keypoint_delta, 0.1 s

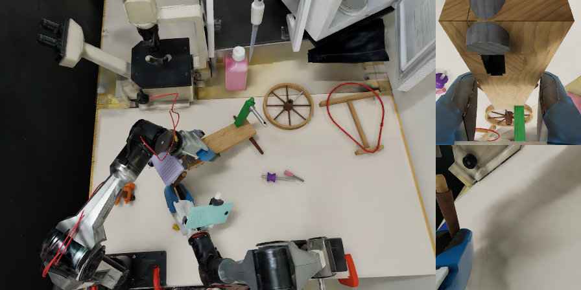R -150 939 179, -38 30 88, 78 62 12, 12. L -41 855 286, 31 93 20, -56 1 83, 70. Camera 984, -1 95 32, 100 1 0

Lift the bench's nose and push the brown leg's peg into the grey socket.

R497493505510509502492494499 L500500501520499469476501534
